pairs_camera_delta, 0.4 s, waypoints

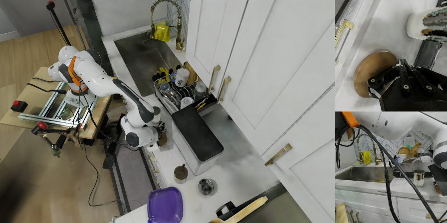R -23 114 1225, 40 -4 92, 38 -90 -21, 2. Camera 1092, -1 -56 -83

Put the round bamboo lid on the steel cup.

position x=-17 y=+28 z=-19 rotation rx=+0.5 ry=-0.5 rz=-1.3 grip=-1
